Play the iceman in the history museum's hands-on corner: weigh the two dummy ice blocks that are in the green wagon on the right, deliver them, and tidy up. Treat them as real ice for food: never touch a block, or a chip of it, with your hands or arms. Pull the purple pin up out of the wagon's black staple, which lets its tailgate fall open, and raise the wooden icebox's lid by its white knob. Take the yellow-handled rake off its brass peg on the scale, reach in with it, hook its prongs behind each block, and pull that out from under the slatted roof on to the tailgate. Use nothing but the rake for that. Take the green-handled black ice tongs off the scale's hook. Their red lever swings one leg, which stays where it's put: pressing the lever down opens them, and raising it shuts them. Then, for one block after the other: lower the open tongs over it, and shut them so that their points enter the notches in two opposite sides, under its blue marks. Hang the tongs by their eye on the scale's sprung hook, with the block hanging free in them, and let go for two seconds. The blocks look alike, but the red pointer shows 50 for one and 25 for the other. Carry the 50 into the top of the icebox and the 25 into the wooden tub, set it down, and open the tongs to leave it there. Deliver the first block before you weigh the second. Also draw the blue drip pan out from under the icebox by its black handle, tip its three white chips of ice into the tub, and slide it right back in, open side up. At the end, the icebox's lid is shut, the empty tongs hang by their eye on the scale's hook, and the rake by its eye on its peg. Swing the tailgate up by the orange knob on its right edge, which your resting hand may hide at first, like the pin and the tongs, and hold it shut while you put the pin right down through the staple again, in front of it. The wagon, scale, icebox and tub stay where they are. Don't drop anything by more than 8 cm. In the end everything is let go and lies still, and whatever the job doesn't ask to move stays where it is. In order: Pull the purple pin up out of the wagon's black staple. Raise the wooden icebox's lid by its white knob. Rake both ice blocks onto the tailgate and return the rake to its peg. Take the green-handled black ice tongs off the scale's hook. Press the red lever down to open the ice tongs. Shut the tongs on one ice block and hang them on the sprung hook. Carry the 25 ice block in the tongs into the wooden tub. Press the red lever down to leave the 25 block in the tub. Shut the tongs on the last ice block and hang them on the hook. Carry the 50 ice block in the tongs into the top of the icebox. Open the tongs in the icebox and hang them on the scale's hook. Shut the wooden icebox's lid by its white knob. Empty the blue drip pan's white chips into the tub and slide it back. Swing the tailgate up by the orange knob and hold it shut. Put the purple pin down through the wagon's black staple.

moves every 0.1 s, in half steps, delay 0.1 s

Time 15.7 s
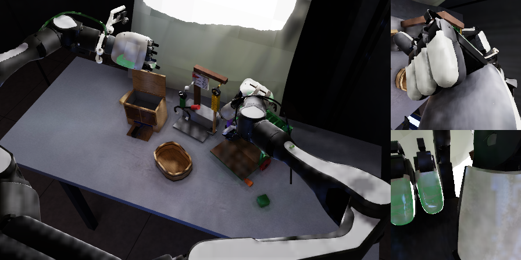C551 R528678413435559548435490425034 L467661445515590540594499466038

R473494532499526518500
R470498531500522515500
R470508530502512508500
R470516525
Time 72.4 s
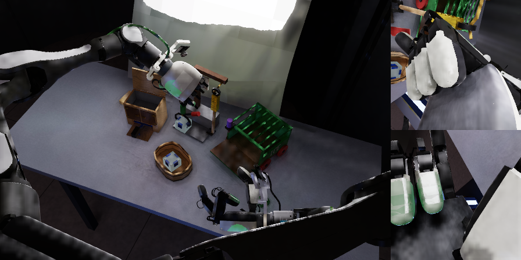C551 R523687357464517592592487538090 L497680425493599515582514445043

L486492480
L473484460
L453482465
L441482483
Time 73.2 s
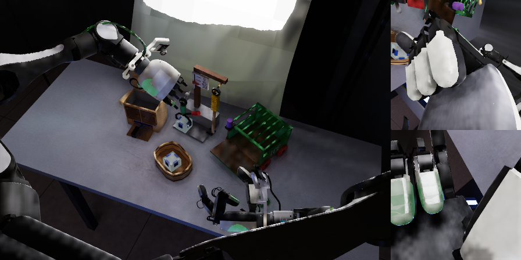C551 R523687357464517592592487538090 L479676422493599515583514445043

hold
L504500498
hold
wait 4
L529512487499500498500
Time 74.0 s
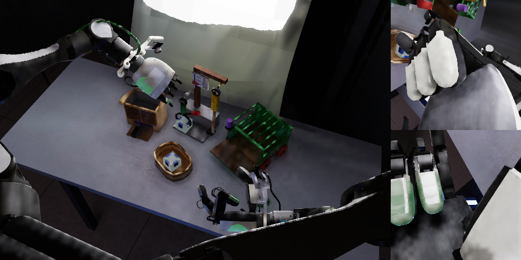C551 R523687357464517592592487538090 L479675423493599515583514446043

L556524474496500495500
L571530467495502494500
L571530472495502494500
L552526502
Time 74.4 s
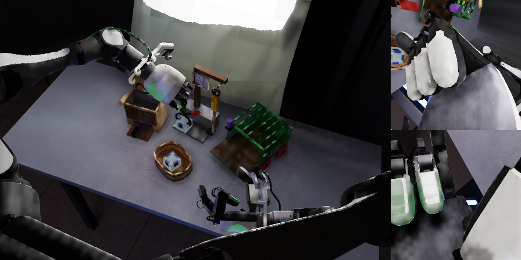C551 R523687357464517592592487538090 L490680418497599513583509445043

L539522528
L527516538
L519514535
L508508518499500503460
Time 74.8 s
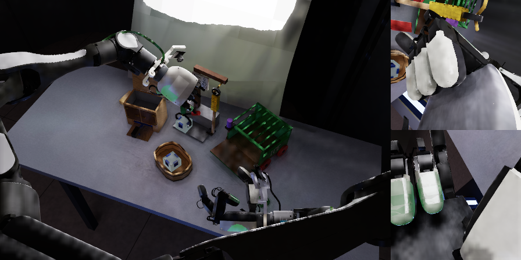C551 R523687357464517592592487538090 L496683424498599513583509445043

L504504505498500501460
L500500500500500500467
L501500497498500501479
L502500499500500500479
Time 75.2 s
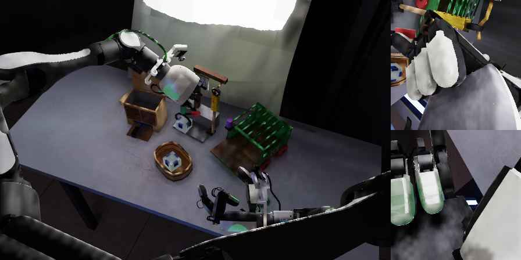C551 R523687357464517592592487538090 L496684425497599513583510445025

L502500499500502500479
L501486497
L501470497
L500460500
L500458500
L495468489
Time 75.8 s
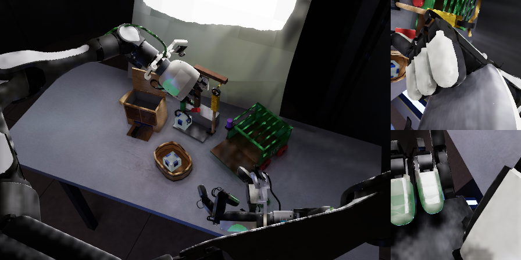C551 R523687357464517592592487538090 L496678425496599512583510445025

L489476481
R471494529503502507500 L479486464
R444488559507504515500 L474488457
R423482577510504517500 L464460475
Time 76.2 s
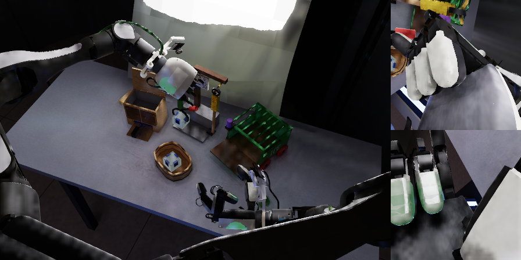C551 R519686362466515593593489536090 L493675419496599512583510444025

R419482577508502518500 L460428505
R422482578508502516500 L451420536505496496490
R423482580507502515500 L440438546504496498490
R420482579506502513500 L422466556503496503490
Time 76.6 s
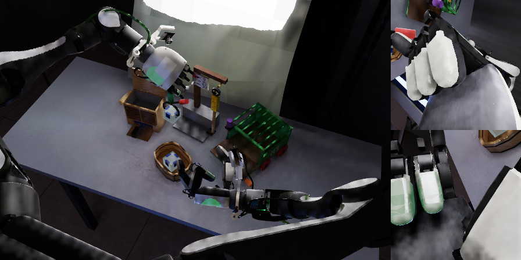C551 R506683377466508594594497534090 L485663421496599513582510444025

R420480579508502512500 L415482564
R420478579505502511500 L409492569503496503490
R422480578502502510500 L406492568503494503490
R422478578504504509500 L437512545
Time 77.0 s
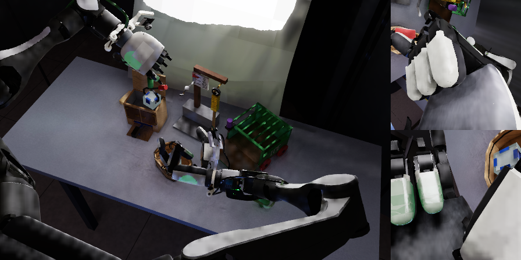C551 R491680394469504595595502531090 L467661434493599516582514445025

R420480579503504507500 L467532524
R417480578501504506500 L490542507
R417480578501504506500 L499540503
R417482578498506505500 L502538504
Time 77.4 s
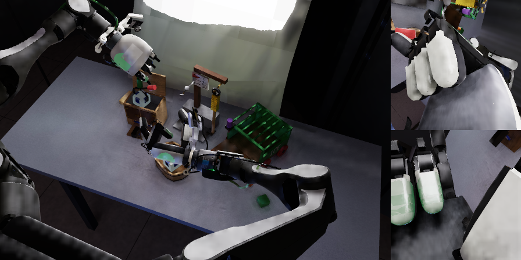C551 R479677407472503596596505528090 L464668435492599515582515445025

R416486576497506503500 L500540504
R437492554 L499530503
R458494533 L500520504
R473498523 L502508504
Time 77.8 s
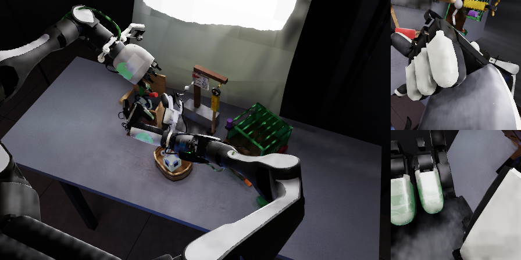C551 R467675418475504597597508525090 L464674435493599515582514445025

R480500524 L497502503
R485498516 L497500503
R488498503 L497500503
R492500497 L497500503
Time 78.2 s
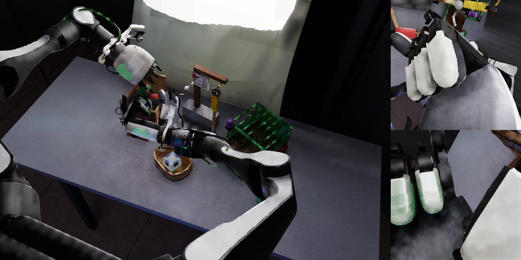C551 R466675421475504597597507524090 L464675435493599515582514445025

L497498503
hold
hold
hold
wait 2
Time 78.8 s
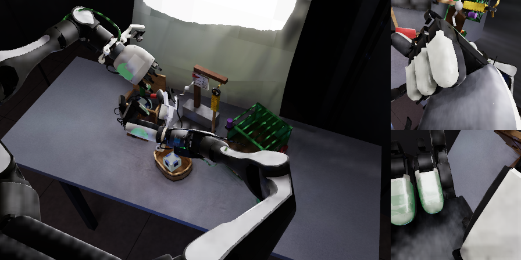C551 R465675421475504597597508525090 L464675435493599515583514445025

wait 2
R492502510
R485502520499502503500
R479504525
R474502525497502503500
R481510516
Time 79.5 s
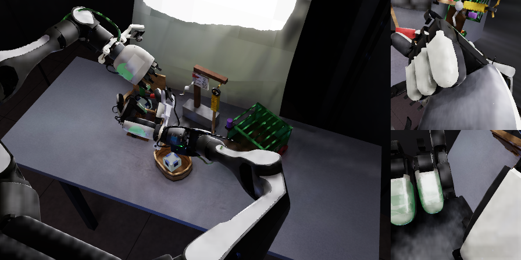C551 R462676425476504597597509524090 L463675437493598516583515447025

R489518505 L505500497
R498528496493498499500 L506500495
R505538491486500498500 L508498494
R508548490483500497500 L508498494
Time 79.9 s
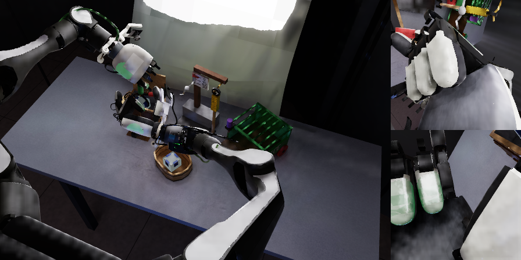C551 R463677426475505597597510524090 L463675437492598516584515448025

R508552490484500494500 L506500493
R504548489487500495500 L506500493
R502548490488500497500 L504498494
R500540491488500499500 L505498496
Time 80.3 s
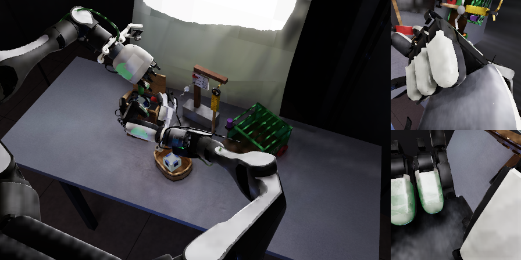C551 R464683425475510596597509524091 L463675437493598516583515447025

R497532493488500499500 L503498497
R500518471491500500500
R504506452494502501500
R511500438 L506500499
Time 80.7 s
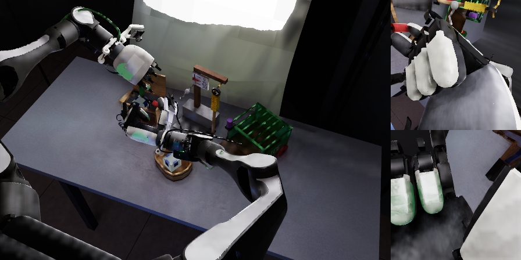C551 R465685421476513596597510523091 L464675434494599513582513444025

R516496435 L512502501504496500490
R530502422486500474489 L506502499
R544510409475504450489 L497502503
R574506402481516440480 L489480510503496505490
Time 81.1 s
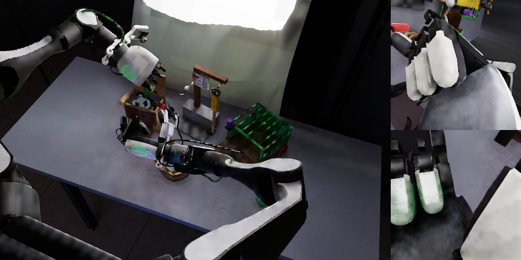C551 R468689406479529593597497523086 L468674433496599514582511444025

R591496402490528441483 L487462510503496505490
R609492407496542449476 L490450511
R617478415507550457483 L487452510
R621474419508560474476 L508462494
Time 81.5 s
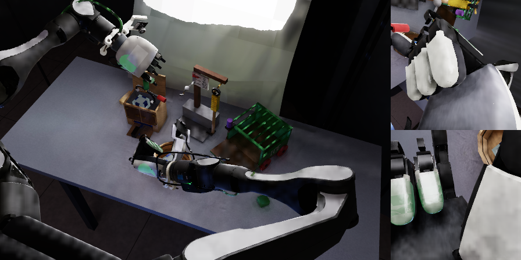C551 R490689388520537591593463495056 L468663433495599514583512445025

R618456426522562481483 L531472477
R610452423528562498476 L560494453
R600464421526562512484 L578508440505502502490
R587486416524554524477 L576528440
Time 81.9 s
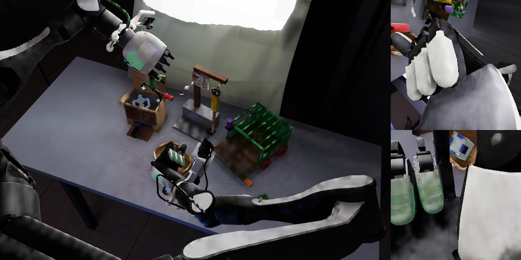C551 R508682377553523581583466456032 L479660425495599514583512445025

R579504413522552534484 L567540445
R567532398520546539476 L549562462
R563552389518542544484 L537580474
R536542426508524527493 L517560499
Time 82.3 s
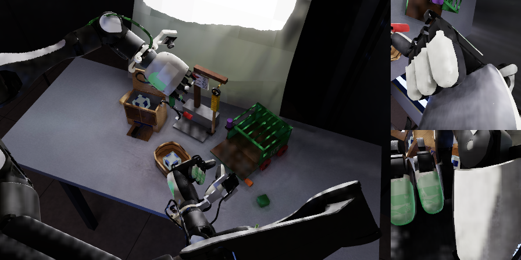C551 R522684360570529566569498428000 L491670414496599514582512443025

R515522466501508506500 L506526517
R501504493 L506504528
L504506531
L499506522
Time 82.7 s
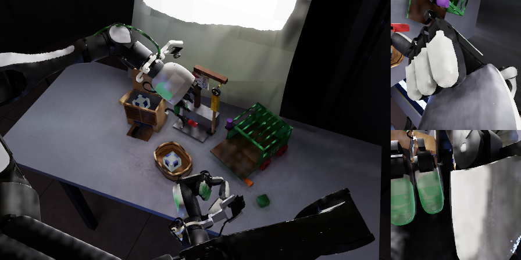C551 R524687356571531563566500425000 L493674416495599514582512444025

L494506516
L491506513
L491506513
L491506513
L492506510
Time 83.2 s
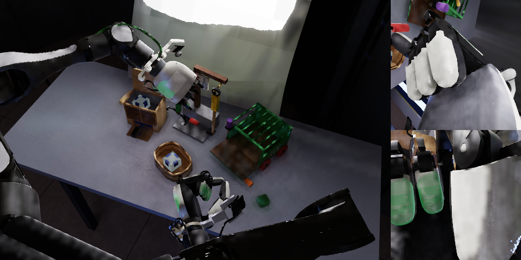C551 R524687356571531563566500425000 L493674417495599514582513444025

L494504507
L497502503
hold
hold
